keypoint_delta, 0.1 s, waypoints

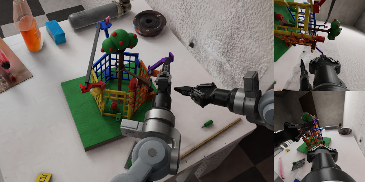R 178 703 515, -78 42 47, 59 23 78, 0. L 132 593 529, 16 -2 99, -16 -99 0, 5. Camera 845, 6 81 58, 100 -8 0

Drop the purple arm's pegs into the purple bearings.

R499500499501499501501499501 L509508500506509500498499500
